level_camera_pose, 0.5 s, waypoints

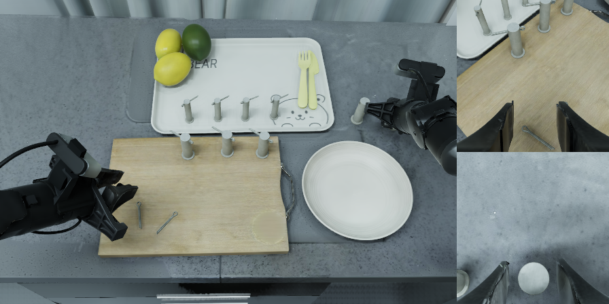R 332 662 479, 16 77 62, 97 -2 -24, 35. L -163 565 277, 53 67 52, 70 0 -71, 29. Camera 705, 0 86 51, 100 1 0
R583665370516577562597498476035 L459641319553567552570500429029

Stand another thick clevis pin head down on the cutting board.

R583665369516577562597499476000 L459641319553566553570500429029
